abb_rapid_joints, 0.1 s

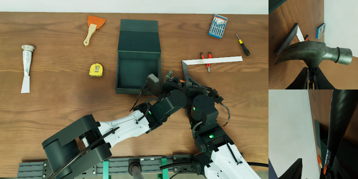R joints 21 48 16 9 19 107, 299 -202 157, 94 2 -35, -35 16 -92, 37. L joints -64 108 60 23 -29 -107, 312 -163 144, 78 -48 -40, 38 -14 91, 8. Camera 63 29 785, 32 -4 -95, -3 -100 4
T_ROB_R: MoveAbsJ [20.8,48.3,15.8,9.2,18.7,107.4], vmax, fine, tool0;
T_ROB_R: g_MoveTo 36.9;
T_ROB_L: MoveAbsJ [-63.8,107.8,59.7,22.8,-28.6,-107.3], vmax, fine, tool0;
T_ROB_L: g_MoveTo 8.0;

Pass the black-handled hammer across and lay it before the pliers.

T_ROB_R: MoveAbsJ [19.4,48.1,14.0,9.4,17.5,105.8], vmax, fine, tool0;
T_ROB_R: g_MoveTo 36.2;
T_ROB_L: g_MoveTo 0.0;
